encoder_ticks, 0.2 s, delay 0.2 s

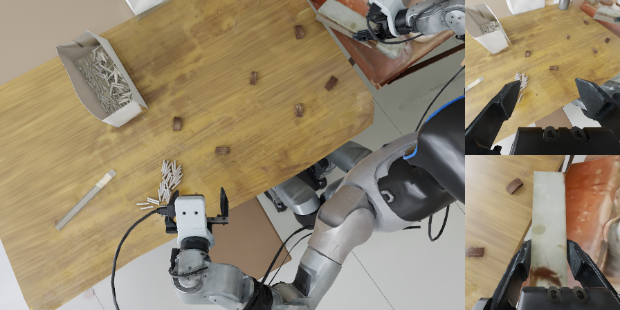R joints -47 -70 19 -6 85 71 -4, 335 -195 38, 54 27 -80, 42 -91 -2, 46. L joints 57 70 90 -4 -47 42 -81, 164 353 144, 70 -39 -60, -47 -88 2, 82. Camera 116 299 742, 14 -7 -99, -50 -87 -1
1510,1253,2270,1984,3014,2852,2003,46,2696,2843,3069,2008,1518,2530,1126,82

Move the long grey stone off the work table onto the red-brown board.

1547,1242,2210,2032,3051,2803,1908,0,2696,2843,3069,2008,1518,2530,1126,82
